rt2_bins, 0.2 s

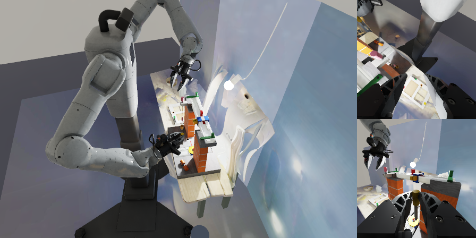R 280 -163 253, 71 70 -3, 70 -71 -1, 16. L 247 165 306, -39 -29 -88, -77 62 14, 39. Camera 272 -894 1058, -1 73 -69, 100 1 0

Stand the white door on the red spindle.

0 128 128 128 128 128 128 255 116 150 112 134 139 82 127
